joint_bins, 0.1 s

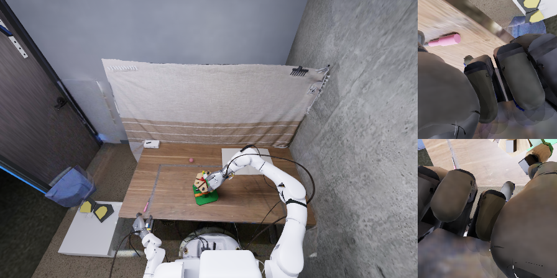R joints 37 -37 -85 -89 -81 67 -37, 469 25 285, 19 11 -98, 35 -94 -4, 26, tips -12 -150 234, -10 -178 233, 4 -138 136, 28 -137 128, 36 -151 114. L joints 99 20 -11 -127 21 49 22, 362 500 47, 54 -6 -84, 15 99 2, 56, tips -61 136 223, -59 202 224, -24 140 124, -1 144 121, 16 150 113. Camera -42 73 1317, 67 -2 -74, -2 -100 1

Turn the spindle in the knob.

128 129 125 130 126 125 127 74 128 128 128 128 128 128 128 128 128 128 128 128 128 128 128 128 128 128 128 128 128 128 156 128 128 128 128 128 128 128 128 128 128 128 128 128 128 128
